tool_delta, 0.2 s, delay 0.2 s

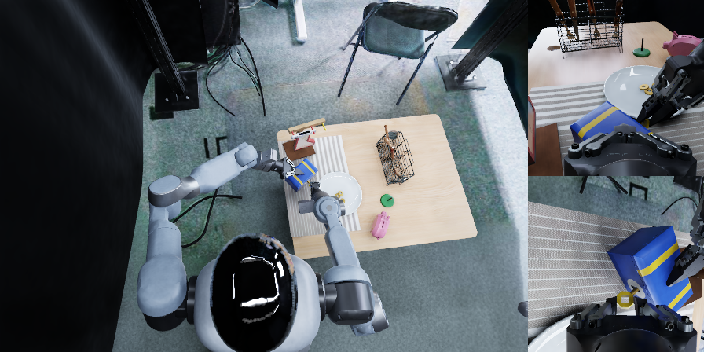R 222 1348 399, -3 83 55, -17 -55 82, 23. L 183 1313 441, 82 57 -5, -6 0 -100, 0. Camera 1393, 1 95 31, 100 -1 0

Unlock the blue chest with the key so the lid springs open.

R497502501519525515477 L497501500500499500500
